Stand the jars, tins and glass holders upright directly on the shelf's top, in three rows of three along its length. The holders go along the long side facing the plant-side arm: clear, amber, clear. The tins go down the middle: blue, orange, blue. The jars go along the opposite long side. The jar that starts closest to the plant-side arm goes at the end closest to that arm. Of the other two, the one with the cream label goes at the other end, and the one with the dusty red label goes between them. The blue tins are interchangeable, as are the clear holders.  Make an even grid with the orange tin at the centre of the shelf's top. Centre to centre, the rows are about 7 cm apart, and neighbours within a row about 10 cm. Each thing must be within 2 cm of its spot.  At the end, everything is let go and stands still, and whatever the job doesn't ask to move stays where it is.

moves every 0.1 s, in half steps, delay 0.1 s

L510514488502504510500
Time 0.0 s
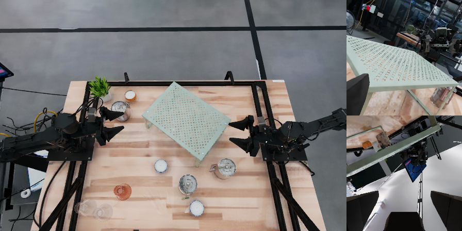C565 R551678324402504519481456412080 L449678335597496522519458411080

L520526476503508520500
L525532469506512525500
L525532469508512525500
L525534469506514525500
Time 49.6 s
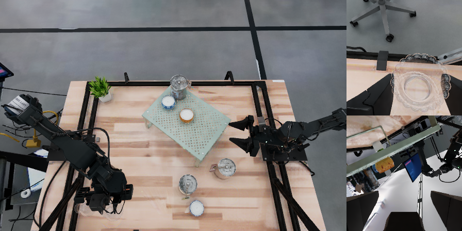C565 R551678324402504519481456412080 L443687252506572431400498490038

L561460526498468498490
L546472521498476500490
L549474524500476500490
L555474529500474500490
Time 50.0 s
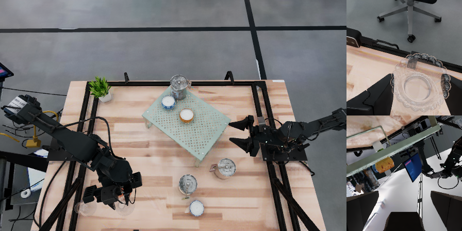C565 R551678324402504519481456412080 L455680257520571433405499470038

L551478528500476500490
L552480530500476500490
L554480534500474500490
L554480534498474500490
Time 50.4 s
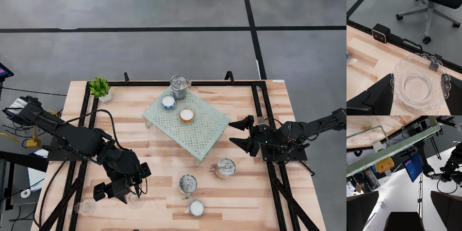C565 R551678324402504519481456412080 L465676263532572438411499454038

L554482534498474500490
L557482537500474500490
L553482538500474500490
L553486540500474500490
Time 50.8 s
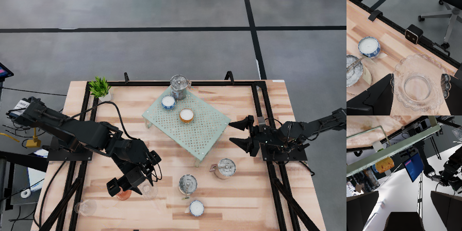C565 R551678324402504519481456412080 L477672271543572445421499438038

L555486542498474500490
L551488540500476500490
L551488542500474498490
L554490544500472500490
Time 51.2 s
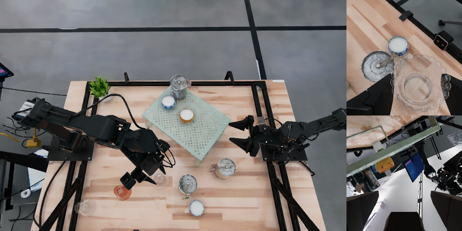C565 R551678324402504519481456412080 L487670279552572453434499425038

L550492543498476500490
L548490545498476500490
L549494549500472500490
L544494546500474500490
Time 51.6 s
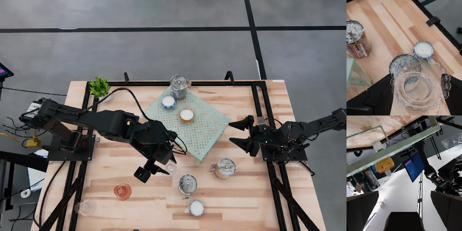C565 R551678324402504519481456412080 L497669287559572463448499415038

L544498547500474500490
L549496549498474498490
L541496542500476498490
L540500548500474500490
